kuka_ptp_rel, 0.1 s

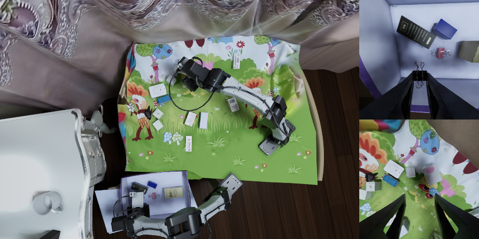R joints 15 122 115 -55 4 9, 509 -69 168, 46 5 -88, 10 -100 -1, 58. L joints 57 127 89 -51 4 96, 237 534 -3, 8 -2 -100, -63 -78 -3, 28. Camera 335 159 1288, 6 -6 -100, -70 -71 0

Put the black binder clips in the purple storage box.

R: PTP_REL {A1 0.36, A2 3.43, A3 3.82, A4 -0.63, A5 -0.10, A6 0.07}
R: GRIP(57.1)
L: PTP_REL {A1 -0.04, A2 0.92, A3 -1.19, A4 2.02, A5 -0.13, A6 -0.04}
L: GRIP(21.6)
